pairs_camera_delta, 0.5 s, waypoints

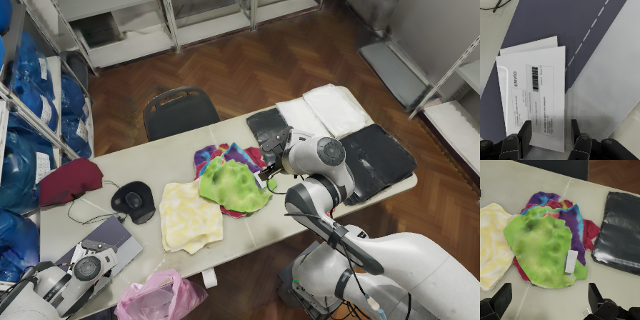R 111 23 936, -28 12 95, 78 -55 29, 89. L -591 441 1062, -42 36 83, 89 34 31, 50. Camera 1217, 0 -50 -87

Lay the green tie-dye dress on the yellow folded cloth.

L: position x=+21 y=-30 z=-87 rotation rx=-0.7 ry=-7.3 rz=+0.3 grip=+1
